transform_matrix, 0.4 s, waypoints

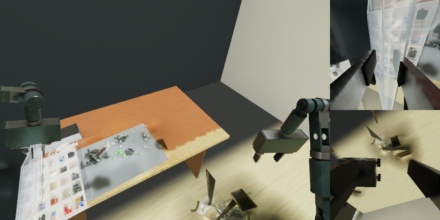R 472 -423 139, -1 -1 -100, 3 -100 1, 80. L 459 500 191, -19 30 -94, 48 -80 -35, 27. Base. Camera 109 0 725, 75 0 -66, 0 -100 0
right matrix: 1.000 0.027 -0.007 0.472 0.027 -1.000 -0.007 -0.423 -0.007 0.007 -1.000 0.139; gripper: 0.080
left matrix: 0.854 0.485 -0.189 0.459 0.520 -0.800 0.300 0.500 -0.005 -0.354 -0.935 0.191; gripper: 0.027
base: 0.000 0.000 0.000

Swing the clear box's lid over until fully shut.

right matrix: 1.000 0.027 -0.007 0.472 0.027 -1.000 -0.008 -0.423 -0.008 0.007 -1.000 0.139
left matrix: 0.851 0.480 -0.214 0.468 0.525 -0.780 0.340 0.486 -0.004 -0.401 -0.916 0.175; gripper: 0.026
